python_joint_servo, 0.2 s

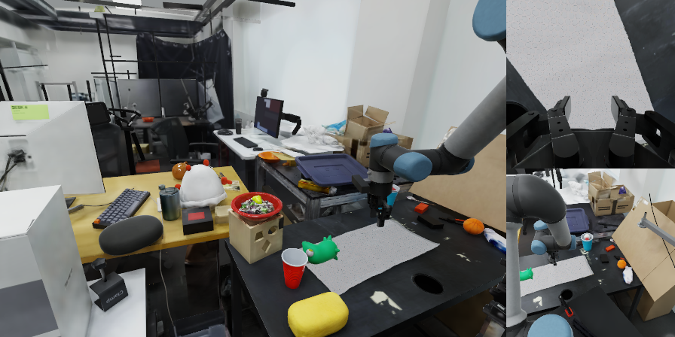R joints -213 -50 110 -151 -97 -82, 537 -232 122, -5 -12 -99, 74 -67 4, 49. Camera 253 596 579, 71 -61 -34, -65 -76 1
arm.servo_j([-3.725, -0.876, 1.916, -2.636, -1.701, -1.423])
arm.gripper.move(0.049)

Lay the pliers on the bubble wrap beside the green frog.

arm.servo_j([-3.833, -0.869, 1.899, -2.643, -1.737, -1.416])
